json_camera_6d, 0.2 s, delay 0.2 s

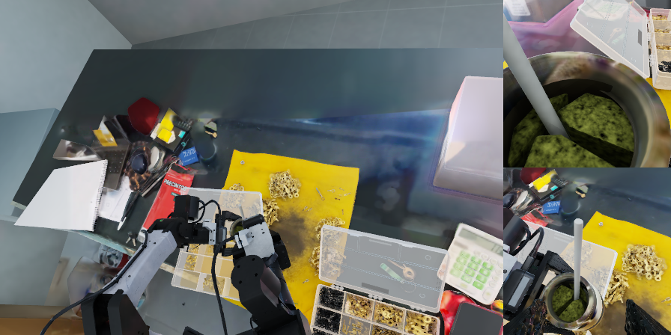R 3 145 630, -22 -47 86, 94 -34 5, 52. L -8 180 787, 100 1 -4, -2 96 -28, 71. Camera 875, -35 -35 -87
{"right": {"position": [0.003, 0.145, 0.630], "rotation": [-0.263, -0.818, -0.512, 0.940, -0.337, 0.055], "gripper": 0.052}, "left": {"position": [-0.008, 0.180, 0.787], "rotation": [-0.034, -0.282, -0.959, -0.017, 0.959, -0.282], "gripper": 0.071}}

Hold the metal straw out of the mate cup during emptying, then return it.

{"right": {"position": [-0.010, 0.136, 0.622], "rotation": [-0.247, -0.799, -0.548, 0.935, -0.345, 0.082], "gripper": 0.051}, "left": {"position": [-0.009, 0.190, 0.772], "rotation": [-0.097, -0.365, -0.926, -0.056, 0.931, -0.361], "gripper": 0.030}}
